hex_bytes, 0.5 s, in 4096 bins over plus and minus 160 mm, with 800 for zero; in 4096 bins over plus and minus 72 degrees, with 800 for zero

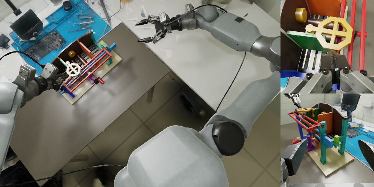R -11 860 509, -97 17 -16, -16 0 99, 80. L -306 871 313, 32 81 50, 84 0 -54, 0. Camera 1074, 0 96 26, 100 0 0

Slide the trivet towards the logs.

8008008008008008003399148A08B48577F9796FFF
